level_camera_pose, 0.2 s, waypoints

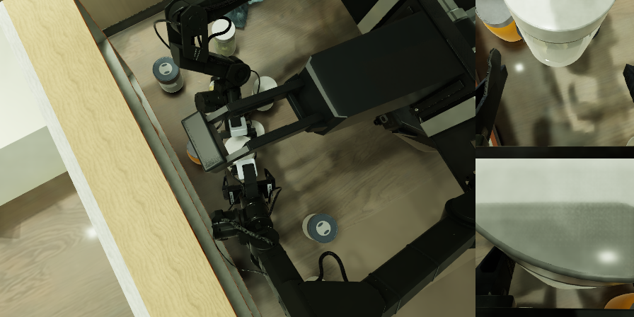R 4 860 158, 13 40 -91, -99 -1 -15, 82. L 22 799 96, -12 76 64, 98 0 19, 101. Camera 1055, 0 98 18, 100 0 0
R501715290513540409401499485082 L505700274488576564598500519101

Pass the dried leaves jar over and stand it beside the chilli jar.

R493717296505540409400499494059 L510700264480574564596503527101
